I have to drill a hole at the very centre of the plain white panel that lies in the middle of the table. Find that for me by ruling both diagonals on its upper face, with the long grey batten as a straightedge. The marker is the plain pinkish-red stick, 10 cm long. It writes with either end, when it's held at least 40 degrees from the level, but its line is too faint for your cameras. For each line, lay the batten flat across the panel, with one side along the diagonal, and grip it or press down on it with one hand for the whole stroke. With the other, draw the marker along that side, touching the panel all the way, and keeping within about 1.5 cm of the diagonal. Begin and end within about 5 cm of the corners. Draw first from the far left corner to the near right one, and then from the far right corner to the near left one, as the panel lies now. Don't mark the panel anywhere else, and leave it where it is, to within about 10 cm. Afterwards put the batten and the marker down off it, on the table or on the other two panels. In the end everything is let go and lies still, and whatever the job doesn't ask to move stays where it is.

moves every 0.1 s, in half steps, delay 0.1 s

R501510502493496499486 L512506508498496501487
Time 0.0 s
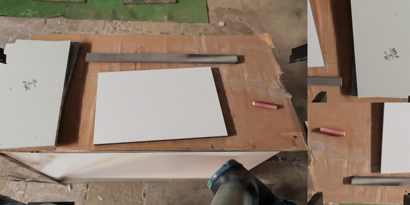C560 R600608347499588547400500499088 L394609347498588547400498500088

R500520506485490500486 L522514517497492499487
R502544514466476496488 L553534541493480499488
R504560520453468495500 L573546557493470499500
R503578524439460488500 L596560573488462498500
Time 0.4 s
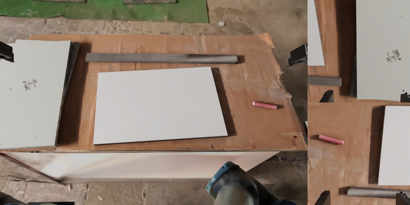C560 R600614348497594535400500490074 L400612351495589544400499492075

R506580526436458485500 L598562577490462497500
R504580526439458482500 L604564581487462494500
R506576526442460480500 L604564581489462494500
R503556518459470484500 L604562581489460494500
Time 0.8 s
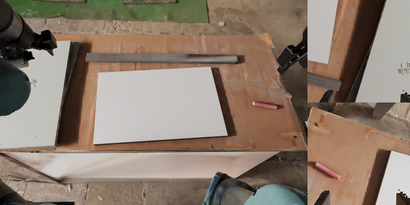C560 R601628353502600496406501465074 L418624365488593536405499469075

R503536514471478488500 L603566579489460494500
R502514506487492494500 L604566581489460494500
R501506504495496498500 L606566580488460492500
L608566579490460491500
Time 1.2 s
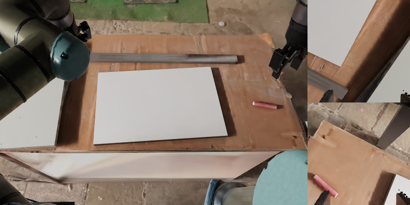C560 R602634355510597480411500454074 L437635380484595526416500446075

L606566580490458491500
L602562575491460493500
L596558571491464493500
L570544551493474494500
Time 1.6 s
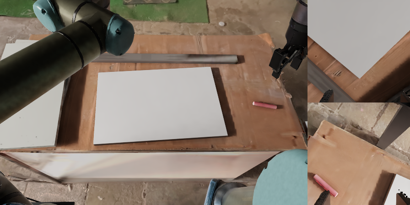C560 R602634355510598480411500453074 L456647394484597515432500427075

L547532535496482495500
L521514515499492498500
L509506507
hold
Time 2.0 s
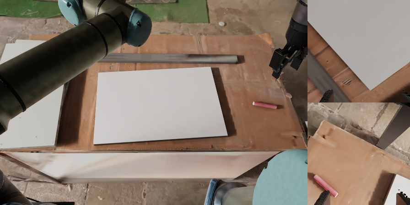C560 R602634355510598480411500454074 L464652400485598512440500420075

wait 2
R501508502497496497500 L507506506500496500500
R500516506494490496500 L516512513497494499500
R502542516486478493500 L541528533497484497500
R505560522483468490500 L561540544496480495500
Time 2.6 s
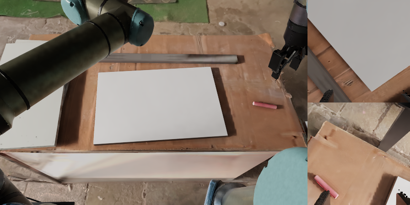C560 R602636355512597479413500450074 L466653401485598511442500418075

R506584532475454482500 L582558564494470491500
R508592536474448478500 L593566570494466490500
R508602540472444473500 L601570578496462489500
R508602540475444471500 L598572577496462491500
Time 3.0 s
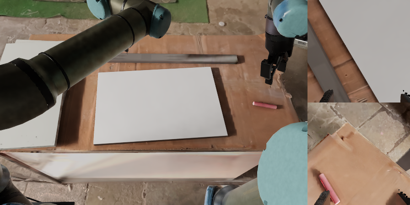C560 R604651361530591471430500428074 L480663412489599505458500409075

R508604542479444470500 L600572576496462489500
R508604542481444469500 L600574576496462489500
R509610537485448469500 L597576575497462488500
R506618536488450470500 L595582574498464490500
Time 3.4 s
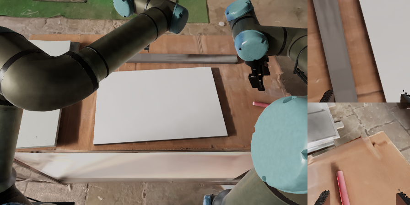C560 R605669369556579475459501409074 L498675426495600501481500402075

R503616524492466480500 L574586556499472492500
R500612517494478485500 L555586540500480494500
R500580506498492494500 L525570518499492496500
R501558502 L512552508
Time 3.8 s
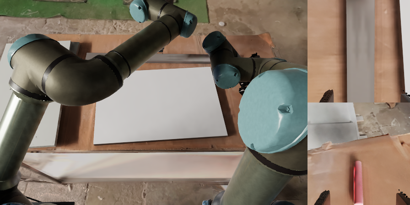C560 R606689373570570484478500402074 L510690436499600500497500400075

R500524500 L500526500
R500514500 L498514501
L498504501
hold
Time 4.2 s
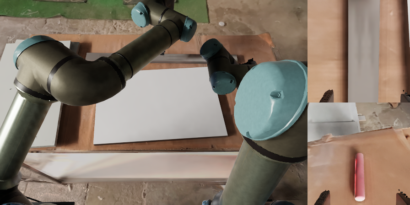C560 R606694373570569485479500402074 L511694437500600500498500400075

hold
hold
R508508499 L500518500
R518518497 L500532500
R542542492 L501566502
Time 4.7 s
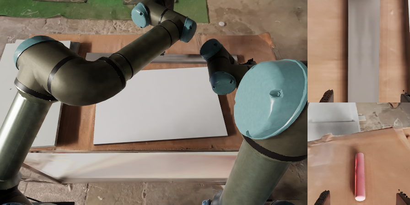C560 R607695373570570485479500402074 L511696437500600499498499400075

R558560488 L501588502500498500500
R557566486 L500582500
R545558488 L500560500
R529542492 L500528500
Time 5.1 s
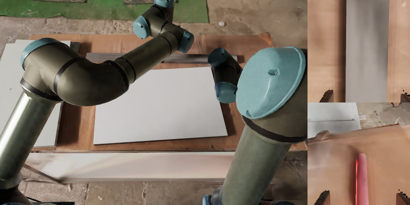C560 R616705372570570485479500402074 L511709437500600500499500400075

R521532494 L500514500
R511520496
R509514494
R505506496500500500460 L500500500500500500460
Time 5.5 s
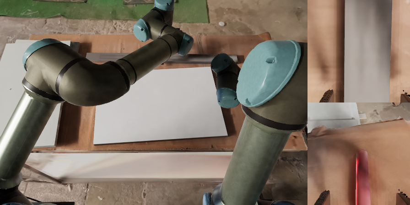C560 R619710371570570485479500402074 L511712437500600499499499400075

R503504497500500500460 L500498500500500500460
R499502498500500500460 L500498500500500500460
R499500498500500500460 L500498500500500500460
R499500498500500500460 L500498500500500500460
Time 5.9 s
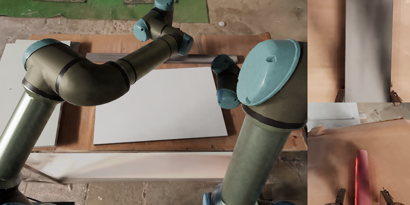C560 R620711371570570485479500402036 L511712437500600499499499400049

R499500498500500500470 L500498500500500500460
R500500500500500500484 L500498500500500500460
R500500500500500500484
R500500500500500500484
hold
R500486500 L500486500
R500472500 L500472500
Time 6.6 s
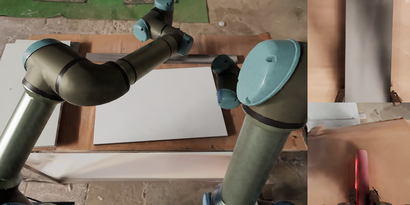C560 R620711370570570485479500402016 L511712437500600499499499400049

R498434501501502502490 L499438498
R496408501500502506490 L500414494502502499490
R488386503505506524490 L495412467502508499490
R479388502509508539490 L490426444502514499490
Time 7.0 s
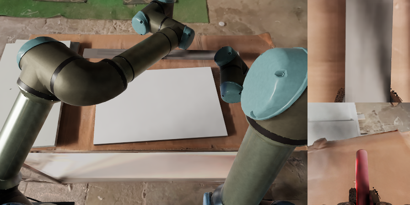C560 R619699370568572484478499402016 L511701436500600499498499400049

R468402502517512558490 L483458404500520500490
R460416503521514567490 L480476385502524499490
R456434503524516576490 L476500367500528500490
R454438504527518578490 L476506365502530499490
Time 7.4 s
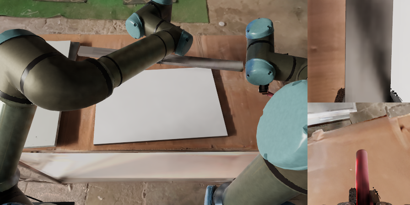C560 R613683370537592489471500404016 L507694418500600499486499401049

R456444503529518577490 L476512365500530500490
R457440505531516576490 L475510363502530499490
R457440505533516575490 L474512366500528500490
R456442503534516575490 L474510366500528500490
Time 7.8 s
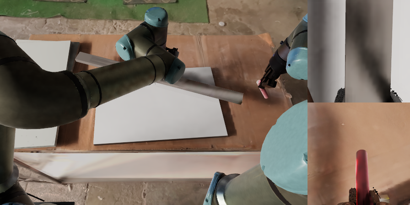C560 R604672371488599505461500408016 L502696394500600500468500405049

R460450501531516565490 L479510383500524500490
R467454503530512557490 L482510397502522499490
R477468503519508537490 L489506431502516499490
R486478502514506524490 L491504452500512500490
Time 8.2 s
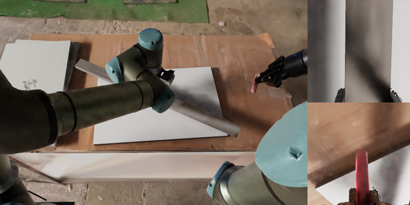C560 R597663371452584526453500412016 L498698373500600500454500411049

R494492500506502510490 L497500482
R497496499502502506490 L499502492
hold
hold
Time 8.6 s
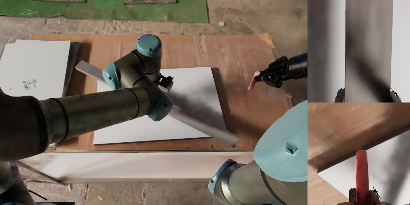C560 R596661371446579530451500413016 L497698369500600499451499413049

hold
hold
L500516500
L500530500
L497544499
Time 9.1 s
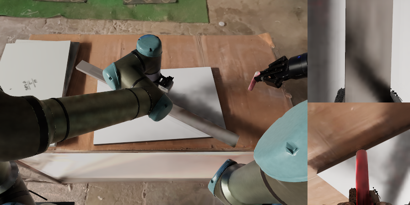C560 R596661371446579530451500413016 L498699369500600500451500413049

L498544501
R488502503 L497536499
R476502505503500501490 L498524501
R441504515504500505490 L497512499500500500526
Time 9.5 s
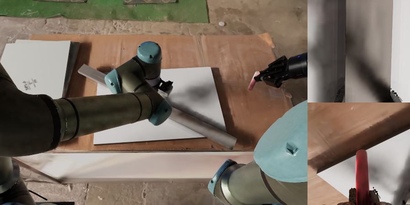C560 R595661371446579530451500413016 L498706369500600500451500413049

R415506519505500507490 L497506499500500500526
R378510528504500509490 L497502499500500500526
R360512533506500510490 L497500499500500500519
R346512536507500512490 L493488503500500500507
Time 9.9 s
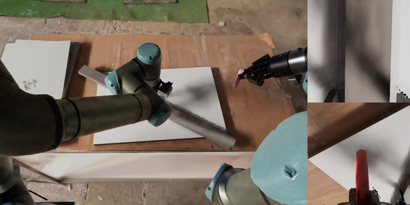C560 R579662375443576532451500413016 L498707369500600500451500413071

R346512536507500512490 L489476504
R346512534505500513490 L464458519499500496500
R346514534505500513490 L446448531497500493500
R346514534505500513490 L409456552491500484500
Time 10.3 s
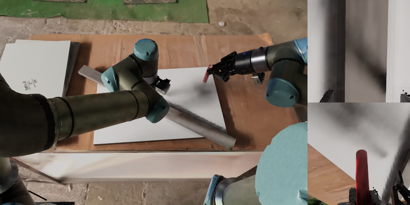C560 R551664382438570535451501413016 L494702371501600499451500413074

R346514534504500511490 L392472563487500479500
R346514534504500511490 L374490573485500474500
R346512536506500510490 L374496573485500474500
R346512536507500512490 L371504571485500474500
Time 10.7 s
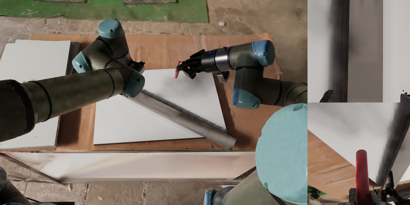C560 R523667389433564538451500413016 L474697382514599492451500413074

R346510536507500512490 L373504571485498474500
R346512536505500513490 L373504571485500474500
R347512538506500510490 L371504571484500472500
R346512536506500510490 L371504571484500472500
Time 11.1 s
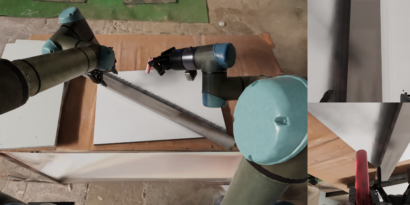C560 R495668396428557540451500413016 L451698395531594483451500413074

R346512536506500510490 L371506571484500472500
R348516535505500513490 L389504562487500477500
R350520539505500513490 L403504554488500481500
R360532537504500511490 L434504535490500487500
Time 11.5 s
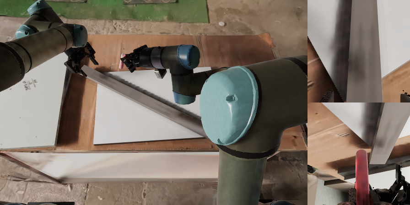C560 R467671402425550542451500413016 L429698408545585475451500413074

R371542537505500507490 L454504525494500490500
R405550532 L482502509
R433550527 L493502505
R466542516
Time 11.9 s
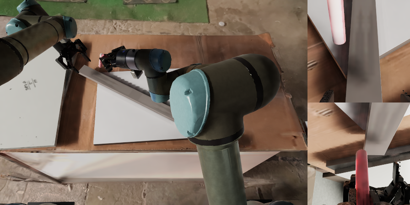C560 R446678409423546544451500413016 L422698412550582472451500413074

R477532512
R489516504
R494506502
hold
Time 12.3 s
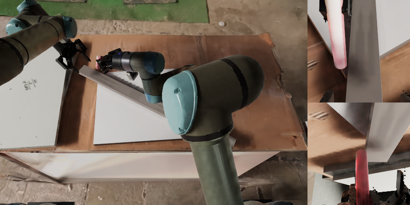C560 R442683411423546544451500413016 L422698412550582472451500413074

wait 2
L500516500
L501534502
L501546502
L501548502
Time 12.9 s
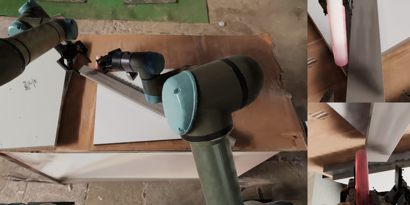C560 R442683411423546544451500413016 L422702412550582472451500413074

L500530500
L500514500
hold
hold
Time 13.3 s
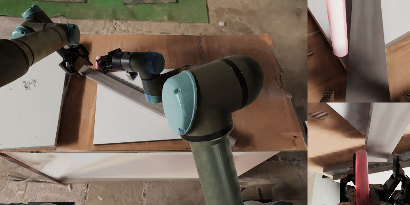C560 R442683411423546544451500413016 L422707413550582472451500413074

L500500500500500500460
L500500500500500500460
R503510501 L500500500500500500460
R503520503 L500500500500500500460
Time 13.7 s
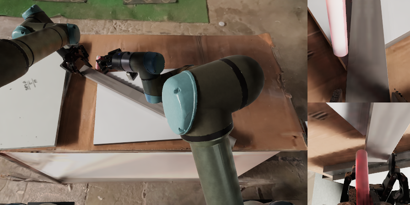C560 R442683411423546544451500413016 L422707412550582472451500413053

R508536503501500502490 L500500500500500500460
R512546502 L500498500500500500460
R520538496 L500498500500500500460
R524528490
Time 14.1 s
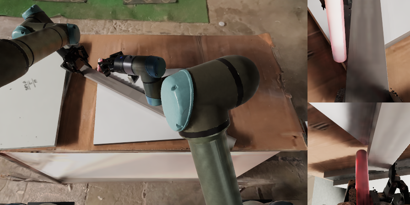C560 R443689411422545544451500413016 L422707412550582472451500413049

R523514488
R518510491
R513508495
R509506496
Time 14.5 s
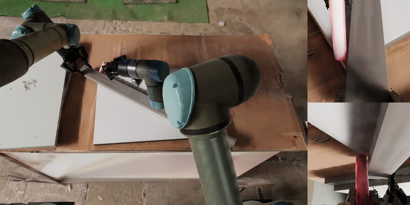C560 R447692409422545544451500413016 L422707412550582472451500413049

R506504500
R504502500
hold
hold
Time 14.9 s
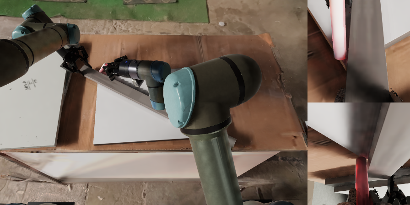C560 R448692409422545544451500413016 L422707412550582472451500413049

R506502500
R513502499497502499490
R520502492
R527500487
R536500477
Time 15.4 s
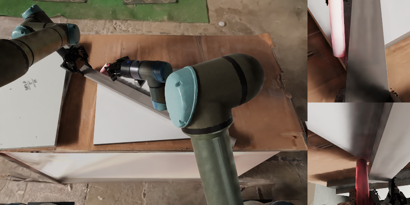C560 R450692408423546544450499413016 L422707412550582472451500413049

R544498471499500498490
R553498466
R559498463
R561498464501498497490
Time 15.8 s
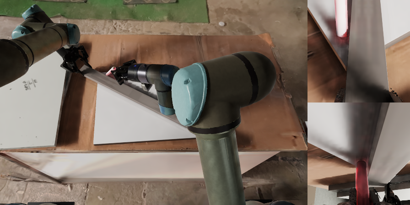C560 R459693403423547544450499413016 L422707412550582472451500413049

R561498464
R561498464
R561498464500500500490
R561498464499500498490
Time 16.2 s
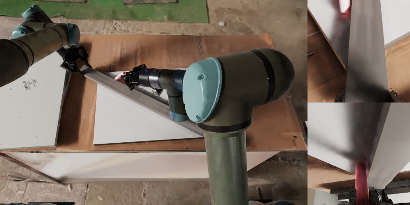C560 R470693396424548543451500413016 L422707412550582472451500413049

R561498464
R561498464
R561498464499500498490
R561498464
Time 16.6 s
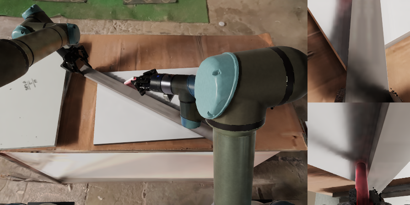C560 R481693390424549543451500413016 L422707412550582472451500413049

R559500465
R561500464499500498490
R561500464
R561500464499500496490
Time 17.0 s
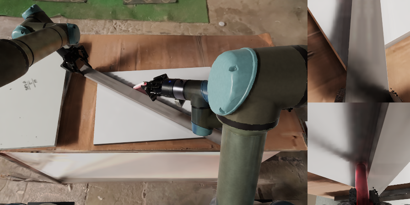C560 R492693383425550543451500413016 L422707412550582472451500413049

R561500464
R561498464
R561498464499500498490
R562498466
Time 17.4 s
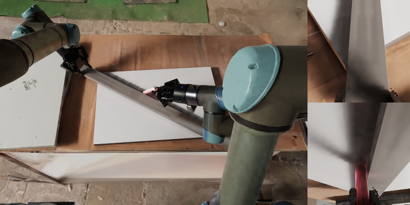C560 R503693377426552542451500413016 L422707412550582472451500413049

R561500464
R561500464499500498490
R561500464
R562498466499500496490
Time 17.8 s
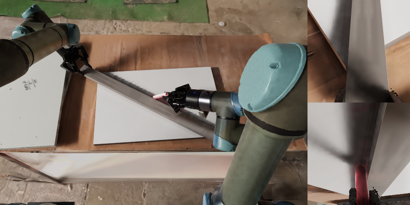C560 R514693370426553542451500413016 L422707412550582472451500413049

R562500466
R559498465499500496490
R561500464
R561498464
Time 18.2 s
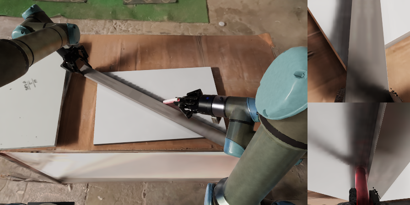C560 R526694364427555541451500413016 L422707412550582472451500413049

R562500466499500498490
R562500466
R560500467499500496490
R561502464
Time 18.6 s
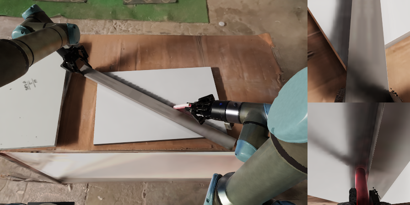C560 R537694357428556541451500413016 L422707412550582472451500413049

R561500464499500496490
R564500466
R562498466499500496490
R562500466
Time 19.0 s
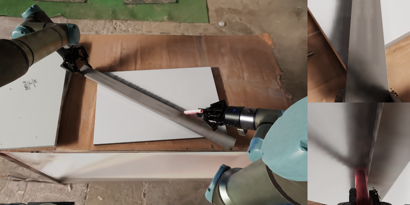C560 R548694351429558540451500413016 L422707412550582472451500413049

R562500466498500494490
R564500467
R564498466
R564498466499500496490
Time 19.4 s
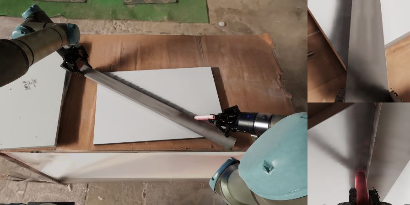C560 R559694344430560539451499413016 L422707412550582472451500413049

R562498466
R563500468498500494490
R563500468
R561500469
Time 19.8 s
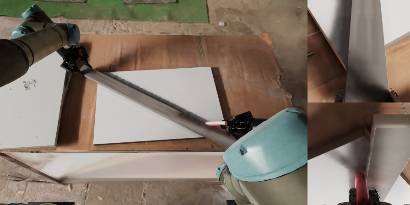C560 R570694338432562538451499413016 L422707412550582472451500413049

R557498470499500496490
R546498475
R537498481
R525500488
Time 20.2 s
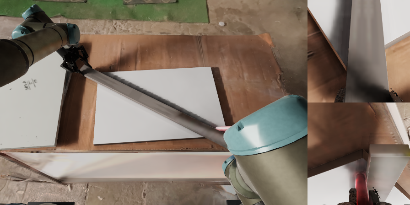C560 R579694333433564538451499413016 L422707412550582472451500413049

R519500493501500497490
R509500496
R506498500
hold
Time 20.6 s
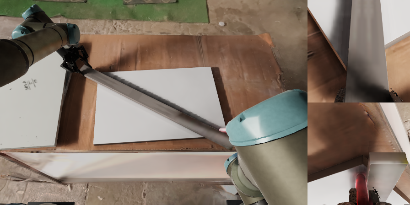C560 R582694331433564538451500413016 L422707412550582472451500413049

hold
R501486502
R499474503
R495444509499498496490
R493424514496494495490
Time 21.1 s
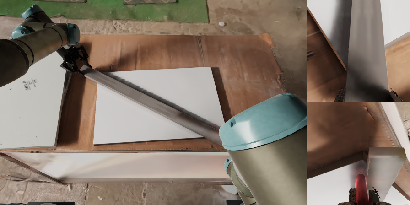C560 R582691331433564538451500413016 L422707412550582472451500413049

R490420534492484486490 L500500500500500500526
R487432553490476480490 L500500500500500500526
R481456577487462467490 L500500500500500500526
R480468590486456460490 L500500500500500500519
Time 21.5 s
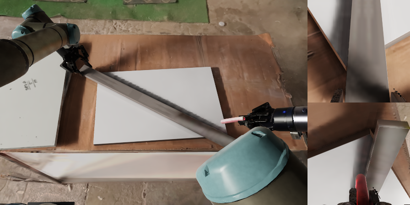C560 R580678338436572527460500408016 L422707412550582472451500413061

R479478597488452455490 L503488497500500500507
R481476598491452456490 L507476495
R481476596495452455490 L531456481501500504500
R480476599498452453490 L553446470503500507500
